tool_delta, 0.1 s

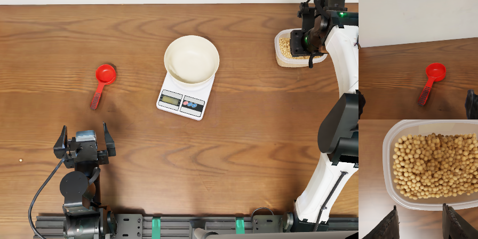R 346 771 479, 3 94 35, 100 -4 1, 35. L -245 727 217, -17 13 98, 97 17 15, 90. Camera 905, -1 95 32, 100 1 0

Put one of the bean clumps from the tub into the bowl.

R514510505498498502499
